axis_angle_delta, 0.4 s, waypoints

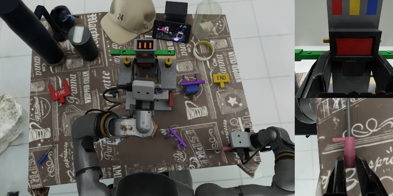R 155 -282 36, -15 47 -87, 99 2 -16, 14. L 359 17 334, 99 -2 14, -2 -100 2, 44. Camera 103 1 873, 27 2 -96, 1 -100 -2

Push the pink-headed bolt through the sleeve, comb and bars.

right position: -0.1 0.0 0.0; rotation: -0.39 -0.68 -0.62 0.1; gripper: 0.0
left position: 0.0 -0.2 -0.3; rotation: 0.87 -0.05 -0.50 0.8; gripper: 0.0
